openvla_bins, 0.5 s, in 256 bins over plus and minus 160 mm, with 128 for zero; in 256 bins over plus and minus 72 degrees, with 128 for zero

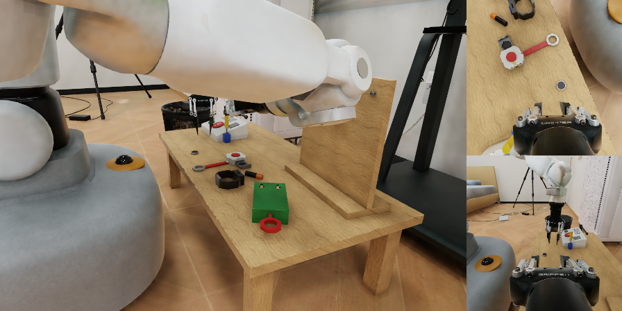R 3 -98 662, -40 0 92, 91 -15 40, 41. L -93 -75 964, 1 99 17, -100 2 -6, 37. Camera 559, 0 -93 -36

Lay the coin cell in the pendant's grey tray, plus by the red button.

128 128 128 128 128 128 101 117 141 122 124 131 128 96
